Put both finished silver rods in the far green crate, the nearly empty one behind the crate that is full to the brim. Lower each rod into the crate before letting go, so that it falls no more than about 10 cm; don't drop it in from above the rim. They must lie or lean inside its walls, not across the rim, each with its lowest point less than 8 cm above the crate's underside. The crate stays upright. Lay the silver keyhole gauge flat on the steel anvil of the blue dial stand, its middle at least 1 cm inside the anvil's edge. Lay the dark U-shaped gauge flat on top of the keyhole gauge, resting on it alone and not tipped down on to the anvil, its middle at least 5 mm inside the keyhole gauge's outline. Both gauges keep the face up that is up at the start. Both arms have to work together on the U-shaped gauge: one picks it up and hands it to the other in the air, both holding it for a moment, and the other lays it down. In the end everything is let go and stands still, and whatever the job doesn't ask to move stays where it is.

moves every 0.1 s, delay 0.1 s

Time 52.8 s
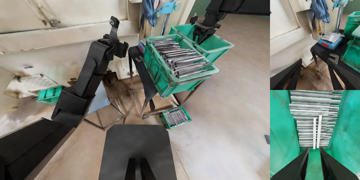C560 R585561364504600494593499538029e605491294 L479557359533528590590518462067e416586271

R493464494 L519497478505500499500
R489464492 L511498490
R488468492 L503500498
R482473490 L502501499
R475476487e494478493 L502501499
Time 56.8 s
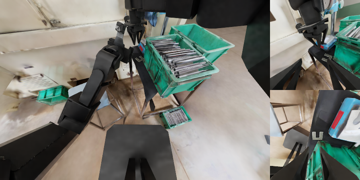C560 R498564369506599489584501554029e539496311 L485556351532521592591520464067e420591267

R500518499
R500517498
R501521497499499499500
R502522495
R502519495
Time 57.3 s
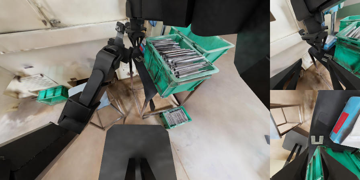C560 R498571370506599489585501553029e539500312 L485556351532521592591520464067e420591267

R502515496
R501515496
R502516495
R503517495
R502514495
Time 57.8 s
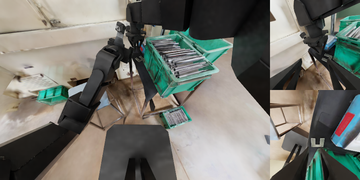C560 R498574369506599489584501554029e538502313 L485556351532521592591520464067e420591267

R501511495
R501509496
R501508496
R501508496
R501508496
R500507497
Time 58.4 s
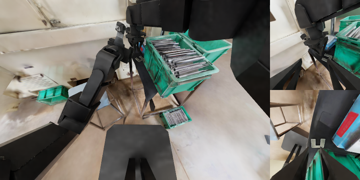C560 R498576369507599489584500554029e538503313 L485556351532521592591520464067e420591267

R500504498
hold
hold
hold
R500507499
R500513497500499499500
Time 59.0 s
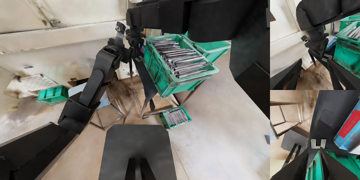C560 R498578368507599488584500554029e538504313 L485556351532521592591520464067e420591267

R499516495
R499513495
R500509498
R500507499
R501509498
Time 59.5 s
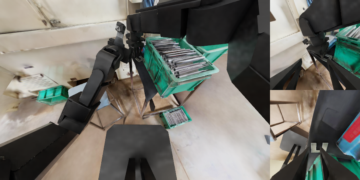C560 R498583367508599488584500555029e538507313 L485556351532521592591520464067e420591267

R501510498
R500509498
R500507498
R501504499
hold
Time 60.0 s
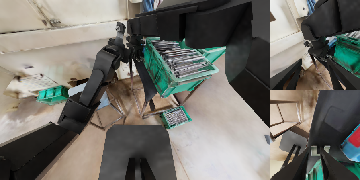C560 R498586367508599488584500555029e538508313 L485556351532521592591520464067e420591267

hold
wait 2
R500501500500499500471
R500501500500499500471
R500500500500500500485
R500500500500500500487
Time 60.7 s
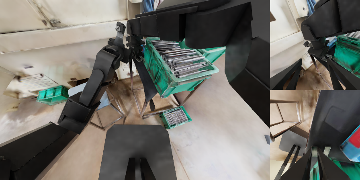C560 R498586367508599488583500555014e538508313 L485556351532521592591520464067e420591267

R499500500500500500487
R500500500500500500487
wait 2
R499493501500502501490
R498485502501505501490
R496480503503510503490
R493477504504512504490
R494473508504514505490
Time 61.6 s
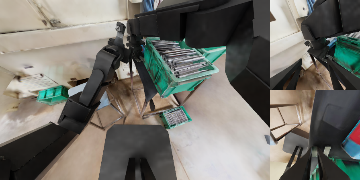C560 R498586366507599489589499546014e539508313 L485556351532521592591520464067e420591267

R495473511505516506490e511489500
R496474510506516506490e512491500
R495476509505516506490
R494476507504516505490
R493473509506516505490
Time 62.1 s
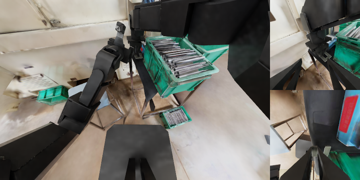C560 R496580369498600495598503518014e542505314 L485556351532521592591520464067e420591267

R491472509506515506490e507493500
R491473508505515506490e508497500
R491477507505516507490 L505504508
R494482507505516506490 L509507516
R494487502502508504490 L508508515
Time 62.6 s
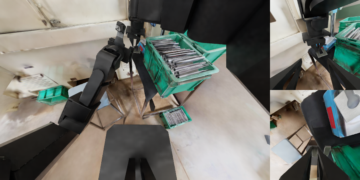C560 R494570374491599507599510488014e544504314 L486556352533520592591520464067e421591267

R494488502501507504490 L506509516
R495487503502510504490e502504501 L505503517500500502500
R494486504502510505490e503505501 L506504517
R493492500501505505490 L503503512
R494494500501505503490 L502504510
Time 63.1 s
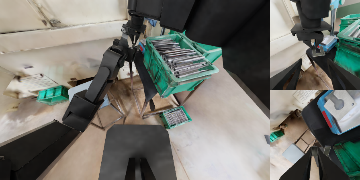C560 R494566376488598513595515473014e545505314 L489559358533522592591520463067e424591270

R495493501501505503490 L503502510
R493492501500505503490 L503502511
R492492500500505503490 L503501511
R492492501501505503490 L503502511
R494492501501505503490 L503502511
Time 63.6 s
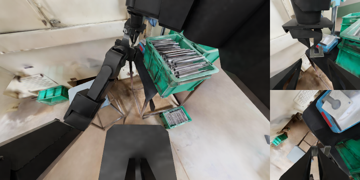C560 R493564376488598516592517465014e545506314 L490561361533522592591520463067e425590271

R496495500500504503490 L502501508
R495496499499501503490 L501500506
R495498499 L500498504
R496497499 L500498504
R497497500 L500498504
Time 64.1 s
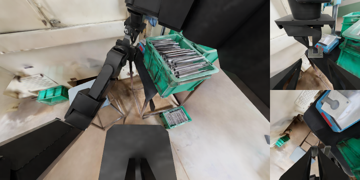C560 R493563377487598518591519462014e545506314 L491562362533523592591520463067e426590272

R496497500 L500498504
R497497500 L500499503
R497497499
R499497500
R499498500
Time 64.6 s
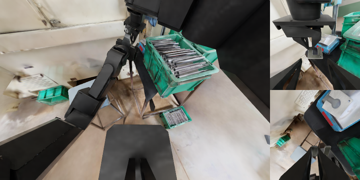C560 R492563376486598517590520462014e544506314 L491562363532523592591520463067e426590273

R500498500
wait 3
L502502506
L504505510501500499500
L504507512
L502508508
L501506507
L502503507501500499500
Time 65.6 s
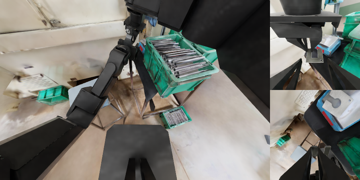C560 R492563376486598517590520462014e544506314 L492563367533521592591520463067e427589274

L503504507
L502505506
L502504506
L501502504
L501502502
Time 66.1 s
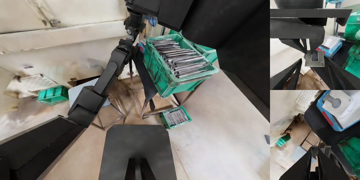C560 R492563376486598517590520462014e544506314 L493565370533520592591520463067e428589275

hold
hold
hold
hold
L500500499500501500460
L500500499500501500460
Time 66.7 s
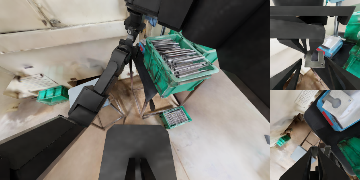C560 R492563376486598517590520462014e544506314 L493565370533520592591520463060e429589275

L499500500500500500460
L499500500500500500460
L499500500500500500460
L499500500500500500460
hold
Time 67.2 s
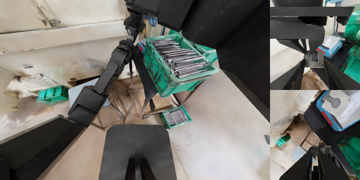C560 R492563376486598517590520461014e544506314 L494565370533520592591520463049e429589275

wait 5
R500500500500500500514
R500500500500500500514
R500500500500500500513
hold
hold
hold
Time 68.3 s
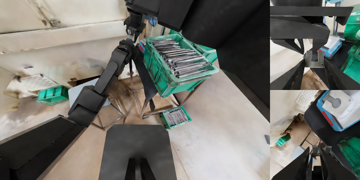C560 R492563376486598517590520462027e544505314 L494565370534520592591519463049e429589275

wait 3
R503488501
R506477503
R509465505501498498500
R513459506501496497500
R518460505500494495500
R523462504499493494500
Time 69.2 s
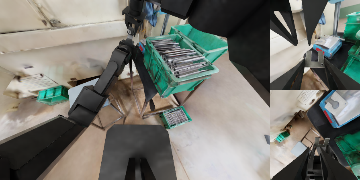C560 R491552374485598512593518468027e544497312 L494565370534520592591519463049e429589275

R520473506501497495500
R521474501501495495500
R522475493497490494500
R528476485498488493500 L502500505496506500490
R528481478499488493500 L503500510493512500490
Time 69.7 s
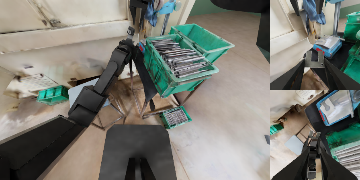C560 R499540372490599504598511482027e547486309 L495566370536521591590519460049e428588276

R519492481499491495500 L495496513496507501490
R516499478498492495500e519482492 L490495515496505501490
R518500472497490495500e522481490 L499500511493509500490
R521496474499490494500 L497499513494508500490
R524496475499491495500 L494496516495507500490
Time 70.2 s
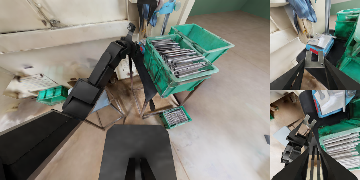C560 R507537360496600497600504498027e559478306 L497566373552530580580515442049e424582281

R522501470497490494500 L496499515493509500490
R519500472498490495500 L495499514494508501490
R519499473498490495500 L496498518495507501490
R522499470497489495500e521484486 L501500519493508500490
R521499473498491495500e517484486 L501501520494506500490
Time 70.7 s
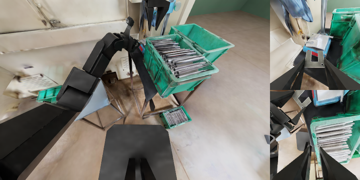C560 R515537346503600492599499515027e570474302 L498565378565538566569509428049e422573289

R522498473499491495500 L507501523495506500490
R521500470498490495500 L515504524494508500490
R520501472497491495500 L516503524494506500490
R513499486499495497500 L516502524495504499490
R507499497 L517505520495504499490
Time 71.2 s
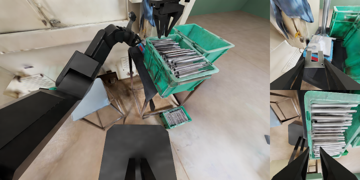C560 R523537333510599488595494530027e578469297 L502565388571543555560505420049e426562299

R504499501e498492495 L516507518495503500490
R504499501e497491495 L511503512497502499490
R505497502 L509504509
R503498502 L509506506
R502500501 L512505505499501500490
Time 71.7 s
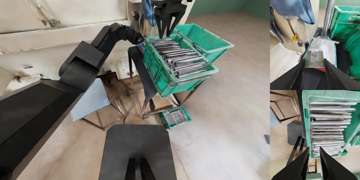C560 R524537333510599488595494531027e578467295 L507568395574545551557501418049e432555305

L511502504
L508499504
L506501503
L507503502
L508504501
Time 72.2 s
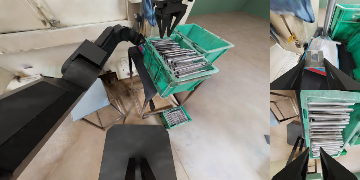C560 R525537333511599489595493530027e578467295 L510570396574545550556500417049e435553306

L507502501
L506499500
L504498500
L504498500
L504498500
L504498500
L503498500
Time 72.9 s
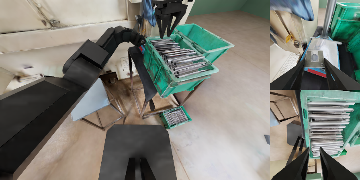C560 R525537333511599489595493530027e578466295 L511571396574545550556500417049e436553307

L502498500
hold
hold
hold
hold
L500500500499501500516
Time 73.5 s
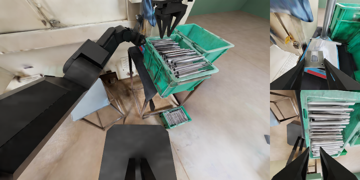C560 R525537333511599489595493530027e578466295 L512571396574545550556500417049e436553307

L500500500499501500516
L500500501500500500515
hold
L501502499
L500502499
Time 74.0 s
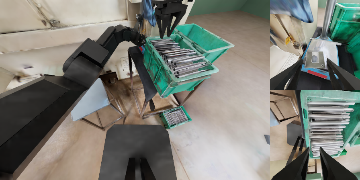C560 R525537333511599489595493530027e578466295 L512570397574545549555500417063e436552307

L500502499
L500502499
hold
L495494496
L490487493
L486475491
L480473492
L480467491
L482462490
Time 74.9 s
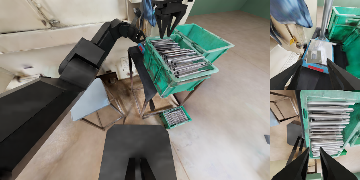C560 R525537333511599489595493530027e578466295 L508563393574547548555500416063e432553306

L488473493
L493487498
L496497500
L496498500
L496498500
L496498500
L496499500
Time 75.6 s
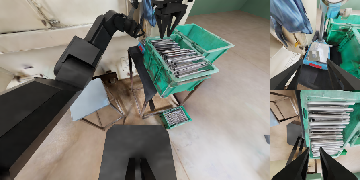C560 R525537333511599489595493530027e578466295 L505555391575545549554501416063e429553305

L496500500
hold
hold
hold
hold
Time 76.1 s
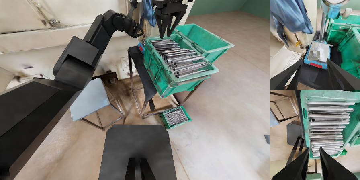C560 R525537333511599489595493530027e578466295 L504555391574545549555501416063e428553305

hold
hold
hold
hold
hold
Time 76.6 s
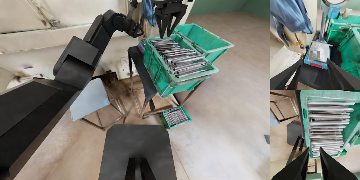C560 R525537333511599489595493530027e578466295 L504555391574545549555501416063e428553305

hold
hold
hold
hold
hold
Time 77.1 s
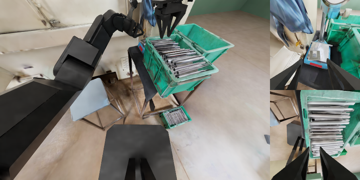C560 R525537333511599489595493530027e578466295 L504555391574545549555501416063e428553304

done
